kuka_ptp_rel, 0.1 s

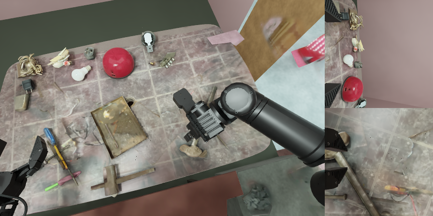R joints -84 -67 89 -99 -143 72 -56, 380 -310 78, 0 0 -100, 34 -94 0, 32. L joints 7 8 14 -156 14 69 -10, 481 228 246, 95 -16 -26, -16 -99 2, 108. Camera 275 -156 774, 33 -8 -94, -24 -97 0

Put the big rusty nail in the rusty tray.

R: PTP_REL {A1 0.39, A2 -1.63, A3 -0.86, A4 -0.09, A5 2.35, A6 1.56, A7 2.52}
R: GRIP(33.0)
